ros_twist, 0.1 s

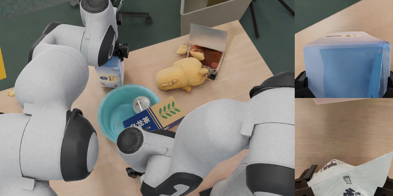R 177 -44 48, -4 -17 -98, 5 -98 17, 59. L 552 -28 170, 11 -4 -99, -45 -89 -1, 73. Camera -88 71 1219, 39 -15 -91, -35 -94 0

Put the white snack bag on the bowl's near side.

right_twist: {linear: {x: 0.000, y: 0.000, z: 0.000}, angular: {x: 0.00, y: 0.00, z: 0.00}}
right_gripper: {position: 0.059}
left_twist: {linear: {x: 0.000, y: 0.000, z: 0.000}, angular: {x: 0.00, y: 0.00, z: 0.00}}
left_gripper: {position: 0.033}
